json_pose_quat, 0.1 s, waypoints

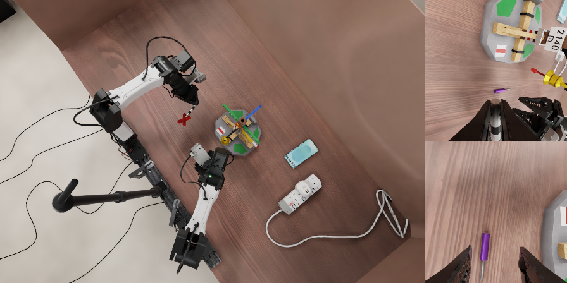R 227 -8 96, 8 52 -85, 99 9 14, 40. L 322 184 182, 16 -59 -79, 25 -75 61, 10. Camera 181 -132 1406, 8 12 -99, 81 -58 0
{"right": {"position": [0.227, -0.008, 0.096], "rotation": [0.149, -0.636, -0.722, -0.230], "gripper": 0.040}, "left": {"position": [0.322, 0.184, 0.182], "rotation": [0.323, 0.934, 0.147, 0.037], "gripper": 0.010}}

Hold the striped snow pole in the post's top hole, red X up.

{"right": {"position": [0.230, 0.000, 0.122], "rotation": [0.178, -0.578, -0.729, -0.319]}, "left": {"position": [0.290, 0.139, 0.232], "rotation": [0.426, 0.893, 0.146, 0.020], "gripper": 0.000}}
